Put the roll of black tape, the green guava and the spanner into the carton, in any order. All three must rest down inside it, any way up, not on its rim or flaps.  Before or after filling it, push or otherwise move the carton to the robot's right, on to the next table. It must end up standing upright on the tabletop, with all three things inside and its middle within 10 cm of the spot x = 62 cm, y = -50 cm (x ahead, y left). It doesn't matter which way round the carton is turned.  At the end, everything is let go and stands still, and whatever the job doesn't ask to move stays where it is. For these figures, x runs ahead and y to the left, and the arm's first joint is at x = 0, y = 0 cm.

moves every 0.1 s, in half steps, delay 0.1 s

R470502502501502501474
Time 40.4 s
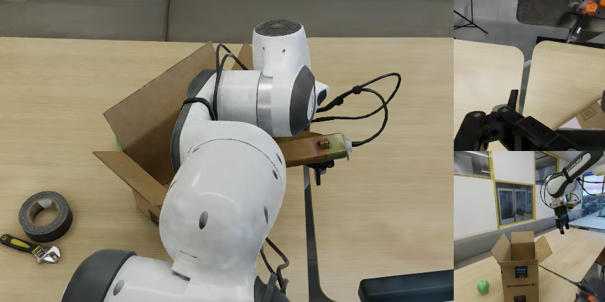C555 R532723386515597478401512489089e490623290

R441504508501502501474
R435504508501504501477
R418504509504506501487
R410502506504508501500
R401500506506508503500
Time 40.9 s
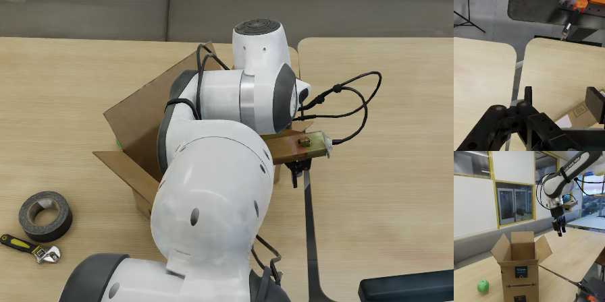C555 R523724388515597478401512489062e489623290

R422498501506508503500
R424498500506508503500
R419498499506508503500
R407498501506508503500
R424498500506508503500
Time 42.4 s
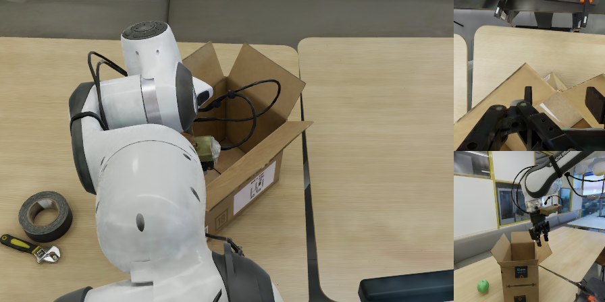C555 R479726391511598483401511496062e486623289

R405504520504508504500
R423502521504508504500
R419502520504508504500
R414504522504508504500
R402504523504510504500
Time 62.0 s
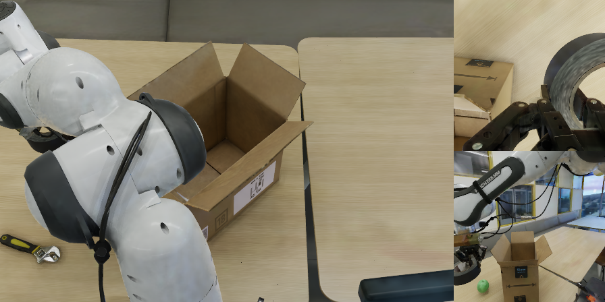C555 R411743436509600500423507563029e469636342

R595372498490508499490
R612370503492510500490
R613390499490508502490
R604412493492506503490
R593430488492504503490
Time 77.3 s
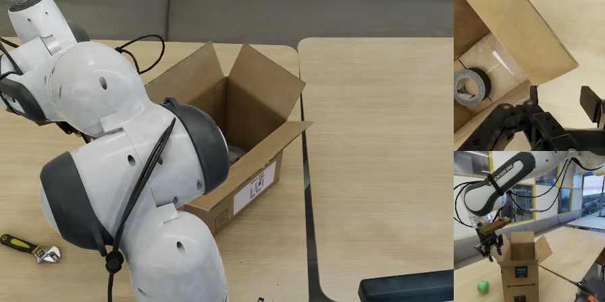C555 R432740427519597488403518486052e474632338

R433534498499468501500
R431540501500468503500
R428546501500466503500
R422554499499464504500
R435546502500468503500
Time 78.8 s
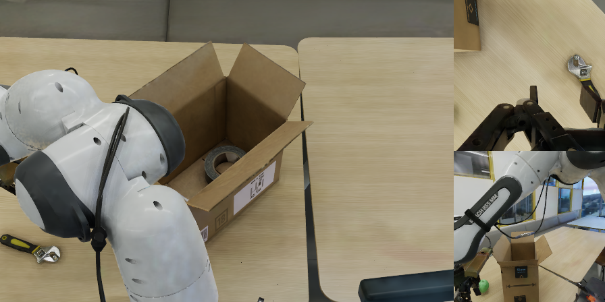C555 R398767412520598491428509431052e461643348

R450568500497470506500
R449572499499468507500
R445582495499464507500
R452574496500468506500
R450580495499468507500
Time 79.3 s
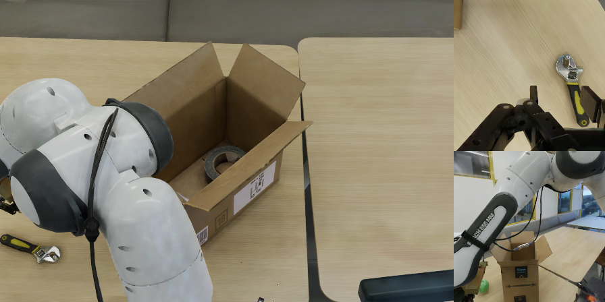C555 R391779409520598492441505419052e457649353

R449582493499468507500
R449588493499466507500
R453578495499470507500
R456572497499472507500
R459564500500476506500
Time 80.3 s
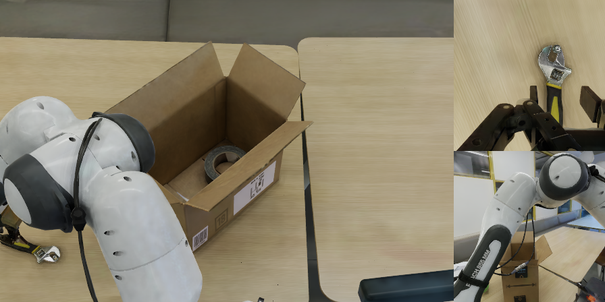C555 R382801402519598493464500407052e449662359

R475530507503486506500
R475530507502486504500
R475530507502486504500
R476528508503488506500
R479522508503490506500
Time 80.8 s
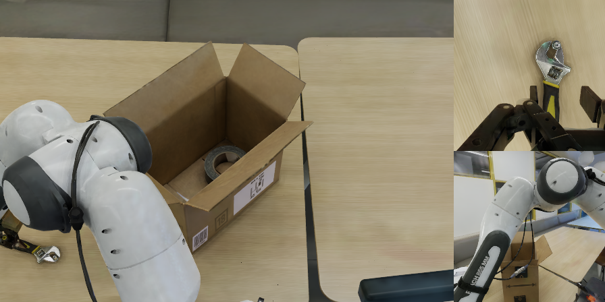C555 R380804401519598493468499405052e448664360

R482518511503492506500
R483514512503494506500
R483512512504494504500
R485512510503494503500
R488512508503494503500
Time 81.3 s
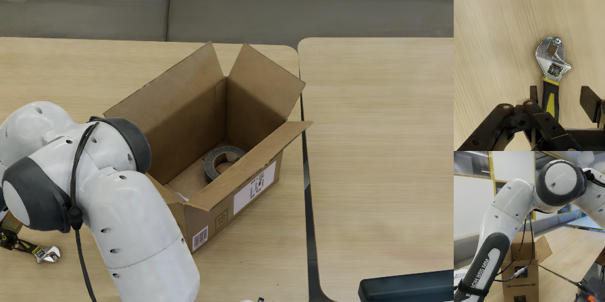C555 R379805402518598494469500405052e448665360

R492508506
R494506503
hold
hold
hold
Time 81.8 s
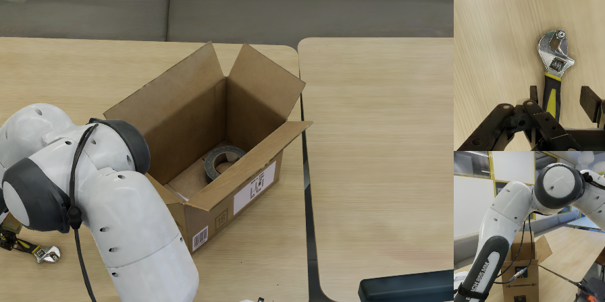C555 R378807402517598495472500404052e447667361

R503498500
R503498500
R503498500
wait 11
R496508496500502500500
R490520496500506500500
R490528496
R490536496
R490546499
R489552500
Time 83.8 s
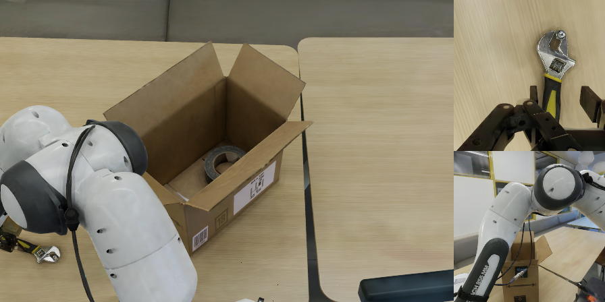C555 R378809402517598496472501404052e446668360

R489552503
R489542503
R487538505
R487534505
R489532506
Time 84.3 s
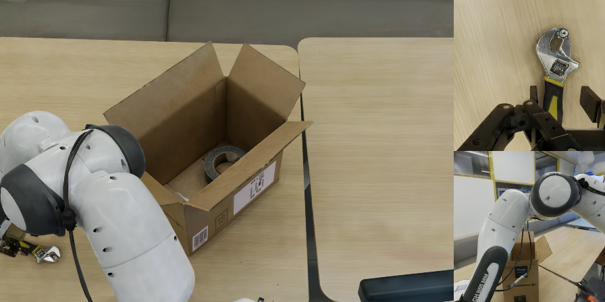C555 R378815401517598495471500404052e444672361

R490534505
R490534505
R490534505
R490528505
R490522505
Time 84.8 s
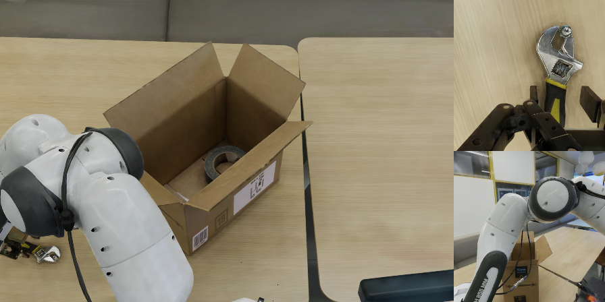C555 R378818401517598495471500404052e443674362

R490516505
R490514505
R492514503
R493510502
R496506502
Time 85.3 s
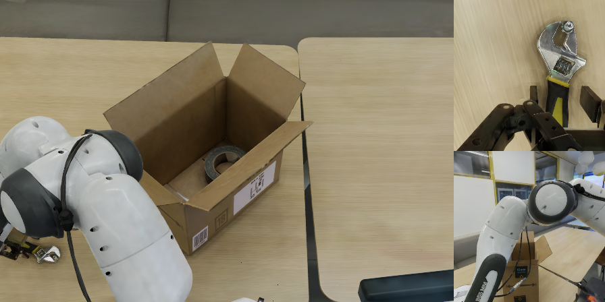C555 R377820402517598495470500405052e443676362

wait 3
R501496496
R501498496
R501498496
R503498497
R503498497
R503498497
R503498497
R503498497
R504498498
R504498498
R504498498
R504498498
R504498498
R503498500
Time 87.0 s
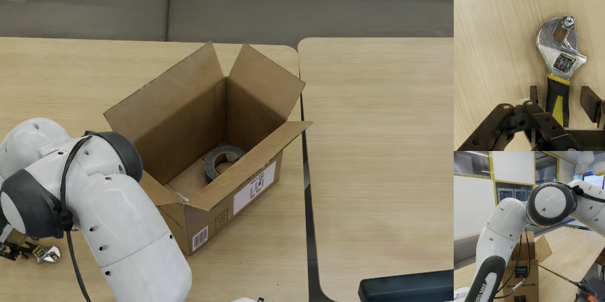C555 R376821402517598495469500405052e443677363

R503496500
R501496501
R501496501500500500460
R501496501500500500460
R501496501500500500460
R503498500500500500463
R501498499499500499473
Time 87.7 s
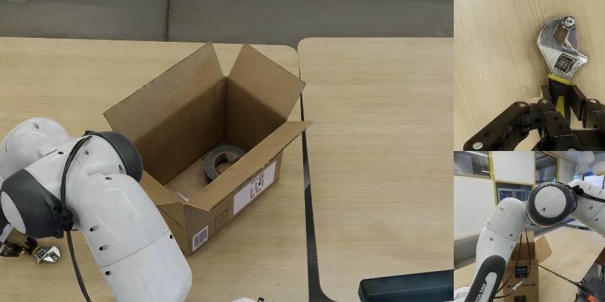C555 R376821402517598495469500405028e443677363

R501498499500500500473
R501498499500500500473
hold
hold
hold
hold
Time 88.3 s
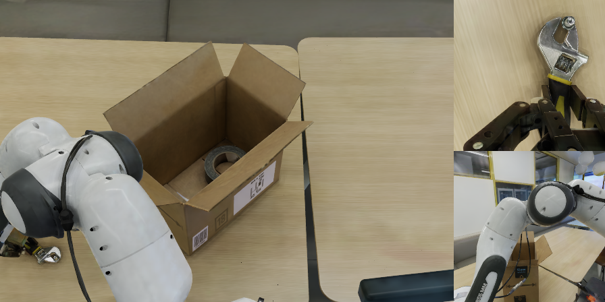C555 R377821402517598495469500405027e443676363

R500464503
R503428503
R520388505499514499490
R537360504498528496490
R554346504498542493490
R564342502497550492490
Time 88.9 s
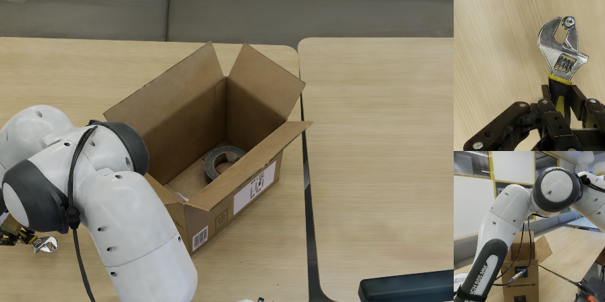C555 R378806404517598495462502407027e447667361

R569346499496554493490
R568348498496556493490
R565352498497556494490
R561352496497556494490
R558356496497556497490
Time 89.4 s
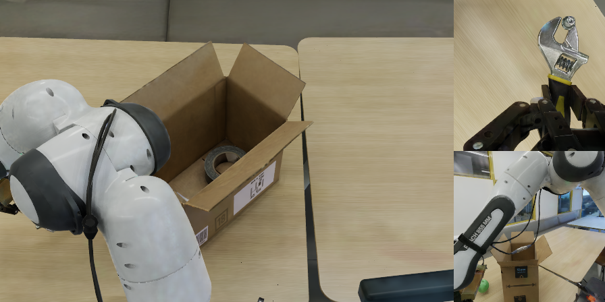C555 R391778408519598489434505425027e457649352

R558358496497556497490
R559364501497556497490
R561372502497556497490
R561382505497556497490
R562392506497556497490
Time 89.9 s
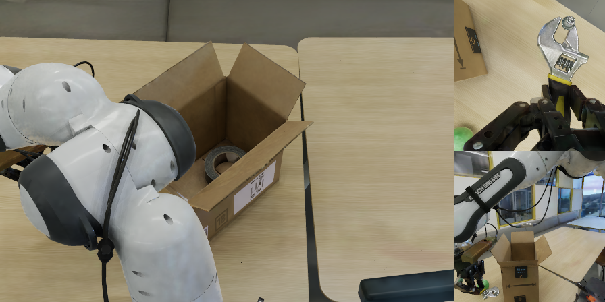C555 R404752410519597483413509452027e466637342

R564404508496556499490
R564412510497556500490
R574420514497554500490
R583424517497554500490
R581438515496550502490
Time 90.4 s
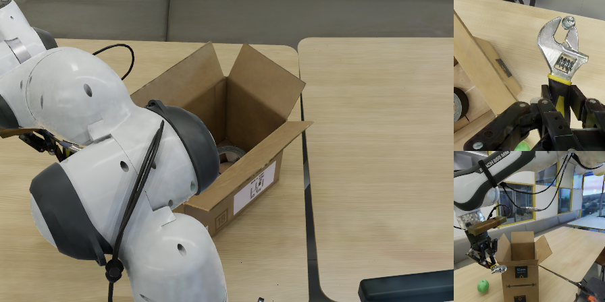C555 R421735414517596478402514485027e473631335

R576450516497546503490
R567462513497540503490
R564474513497538503490
R564482513497536503490
R567486516499538504490
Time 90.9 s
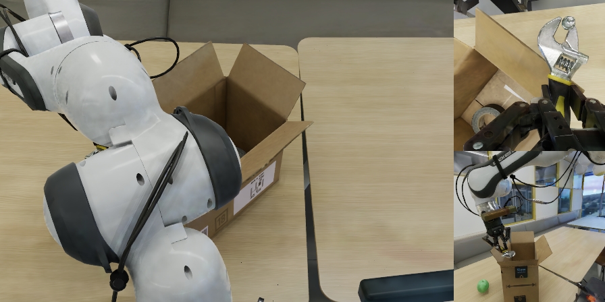C555 R439727418514596475402518513027e478628331

R569494517497538506490
R570500519497538506490
R569504520499536504490
R540502516500526506490
R537506518500528506490
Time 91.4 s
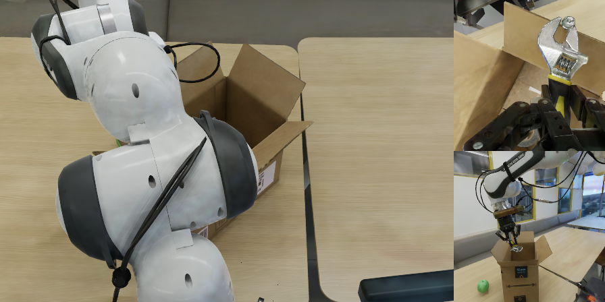C555 R457728421511595471408521534027e482627330

R539512523502532504490
R542514525503534506490
R551522531503538506490
R554530533503544506490
R535528533503536506490
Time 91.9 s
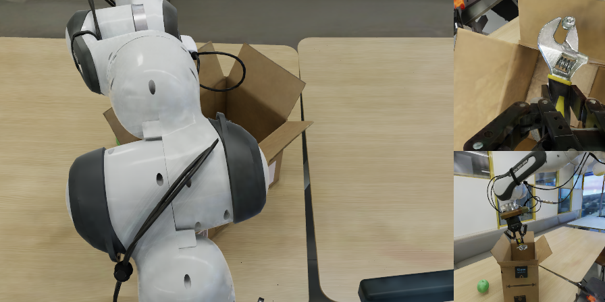C555 R470730422508595470418523552027e485627331

R532540536503534506490
R530550536504534504490
R528554537504532504490
R520558535503530506490
R508556532503526506490
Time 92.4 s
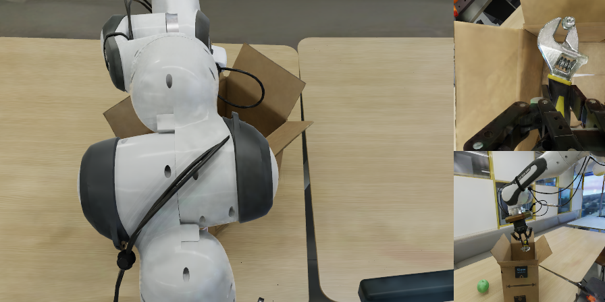C555 R481737424503595470431524568027e487628334

R497550530503522506490
R490544529503518506490
R487536529503514506490
R487530529503512506490
R488526527503512506490
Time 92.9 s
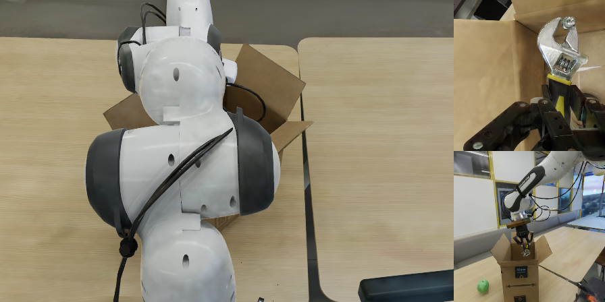C555 R484745425501595469440525576027e488630337

R488524527502512507490
R488524527503510508490
R490524529504510507490
R488518527504508507490
R487514526503506506490
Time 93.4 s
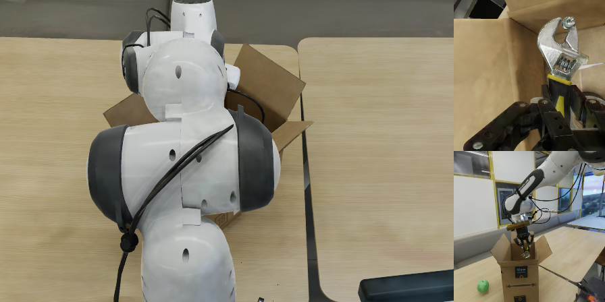C555 R485749426500595469443525579027e488631339

R485508525502504507490
R484506526503504508490
R484506526503504508490
R484506526503504508490
R488506524503502506490
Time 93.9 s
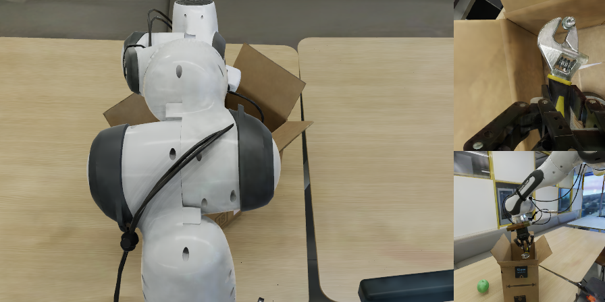C555 R485750426499595470445524580027e488631339

R492504520
R495502514
R497500509
hold
hold
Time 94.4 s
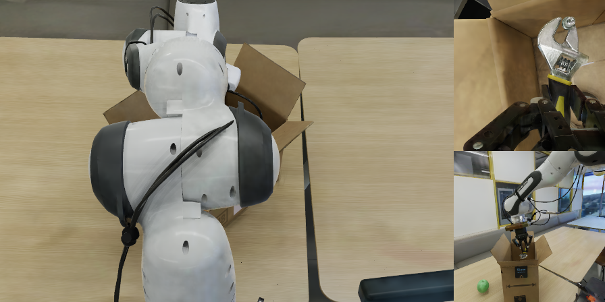C555 R484751429496596471445522581027e488632341

R498498496
R498498496
R498498496
R498498496
R498498496
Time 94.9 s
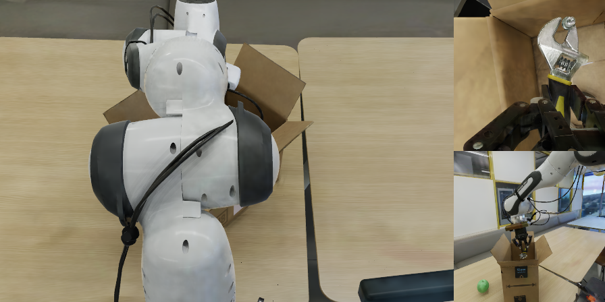C555 R483750429496596471445522580027e488632341

R500498494
R501498496
R501498496
R501498496
R500498494
R500498494
R500498494
R500498494
R500528494
R498558496
R499564499
R500584506
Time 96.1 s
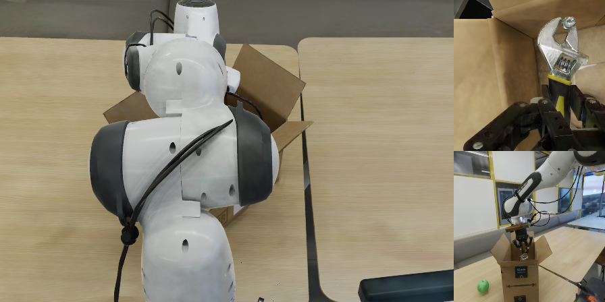C555 R483753428497595470445523580027e488633342

R499596510500500500490
R498602511
R498608514
R498610514
R498602514
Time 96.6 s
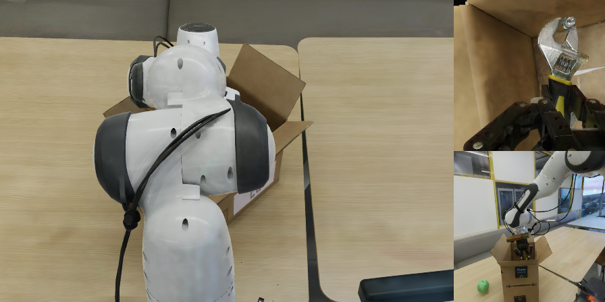C555 R484769427497595469445525580027e487637349

R496602513
R496604513
R496594513
R496596513
R495600514
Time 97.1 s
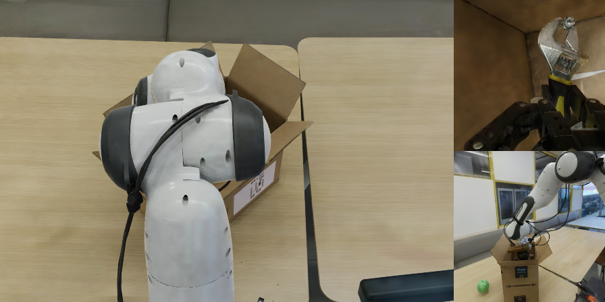C555 R484786426497595469445525580027e487644357

R495592517
R494598519
R494596521
R494592521
R492570520
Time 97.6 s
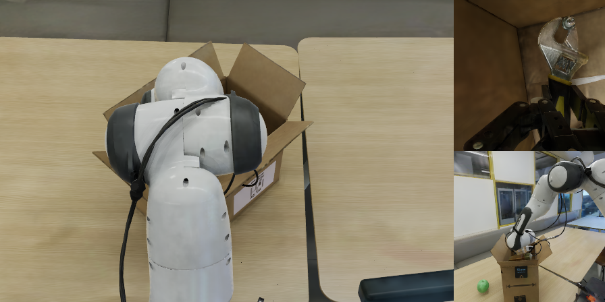C555 R484801426497595469445525580027e486652364

R492562520
R492554520
R491552519
R491548519
R491544516
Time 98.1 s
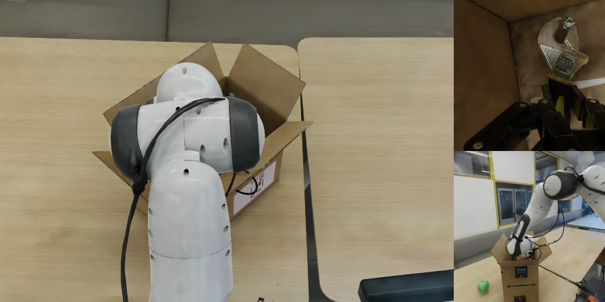C555 R484810426498595468445525580027e486658369

R491540516
R491538516
R491538516
R491538516
R491532516
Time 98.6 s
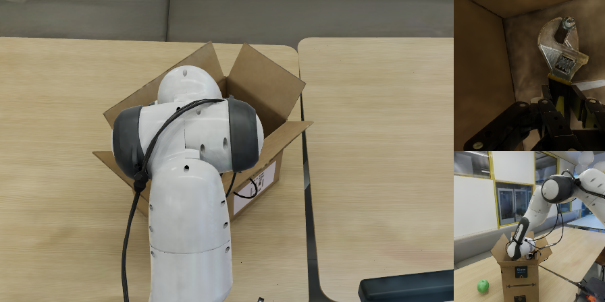C555 R485814427498595468445525580027e486661371

R489526515
R489520515
R491518513
R491516513
R491516513
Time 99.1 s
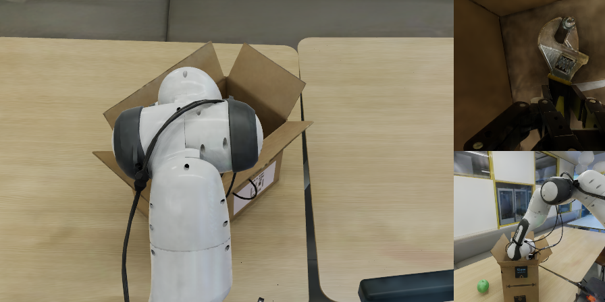C555 R484816427498595469445525580027e486662372

R492516509
R496512507
R499508504
hold
hold
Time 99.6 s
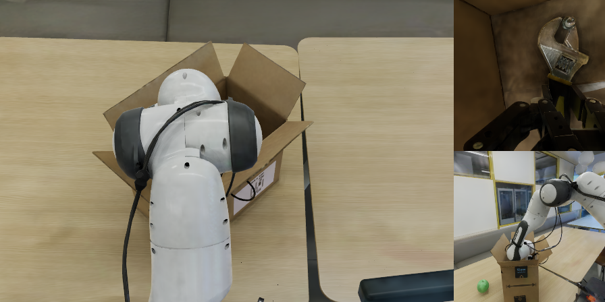C555 R483818428497595470445524580027e486664373

R501496501
R501496501
R501496501
R501496501
R501496501
hold
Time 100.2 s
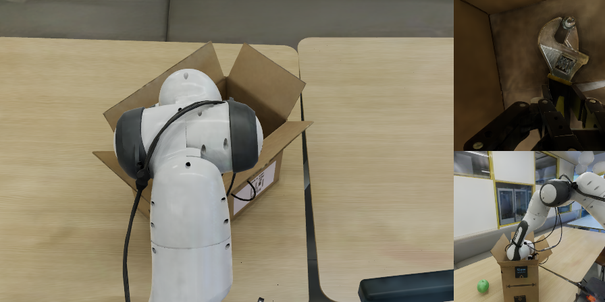C555 R483818429497595470445523580027e486664373

hold
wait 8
R500498497500500500520
R500498497500500500520
R500498497500500500520
R500500494499500499511
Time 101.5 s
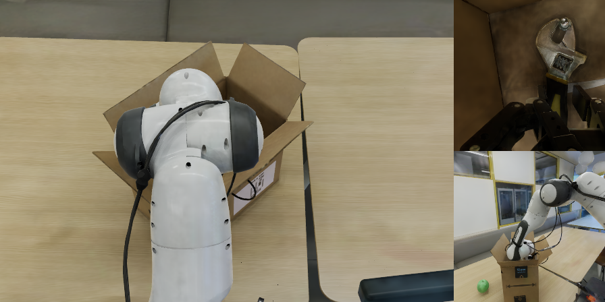C555 R483817429496595470445523580040e486664373

R500502492
R500504492
R500504492
R501504493
R500504494
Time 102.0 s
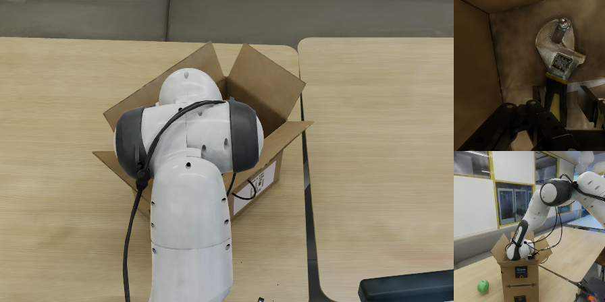C555 R483817429496595470445523580047e486664373

R500502497
hold
hold
R501466501501496493500
R501430501502492486500
R507386504506488476500
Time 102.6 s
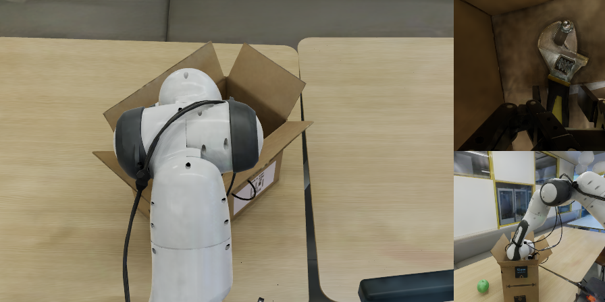C555 R483817428497595470444524579047e486662372

R509352503509484470500
R536354520510480463540
R564368534511478461540
R582416547510482466539
R590460553507486471529
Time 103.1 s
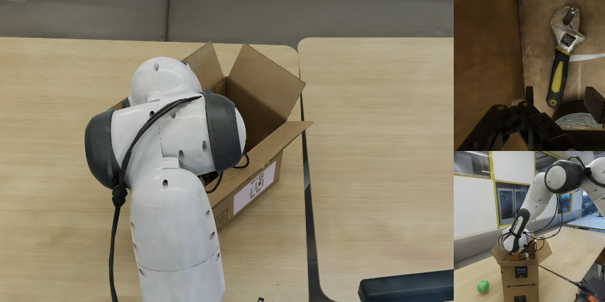C555 R488794434519595476439531573064e479651363

R588492558506488476520
R565504550504492481511
R560510559504490481500
R562512566505490480500
R572512575505488477500
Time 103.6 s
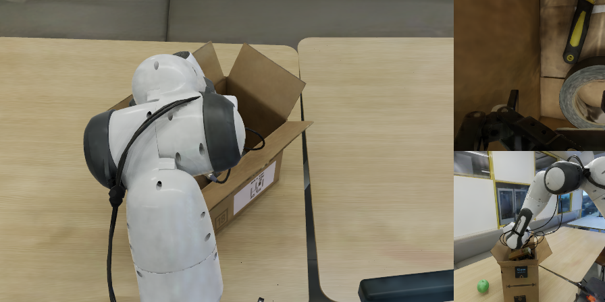C555 R502790441532593481439536570089e479651364

R556512563505490483500
R558514567505490483500
R562512571505488480500
R572512581506484479500
R558512567505488483500
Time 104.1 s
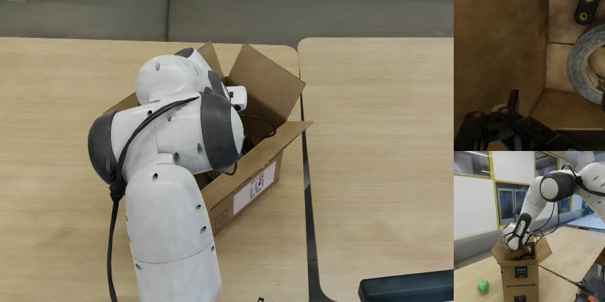C555 R513791450542589485439541568089e479657368

R543512542502490489500
R532510519503492494500
R535508500501498496500
R542504487503506497500
R550506476503512497500
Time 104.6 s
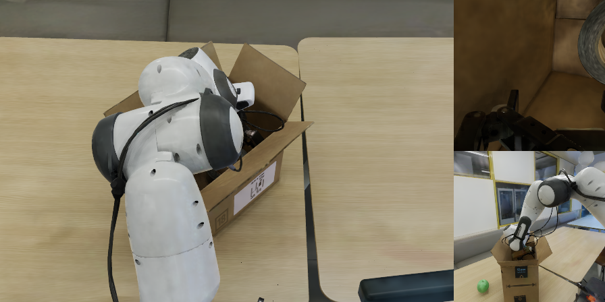C555 R520792453548587486441544567089e479660370

R555506464501518499500
R555506456503520500500
R549506450503522503500
R545504446503524503500
R542502443503526506500
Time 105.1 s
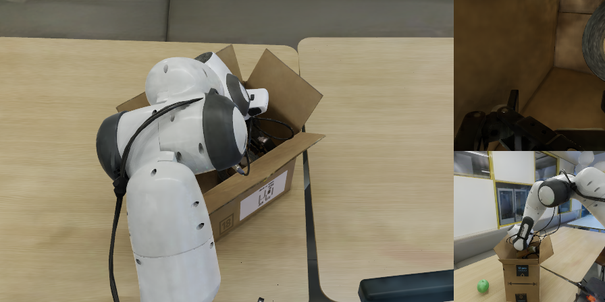C555 R529792448549585481449545573089e481660370

R539500441503526506500
R537498439503526506500
R533498438502526504500
R532496437502526504500
R520496453502518504500
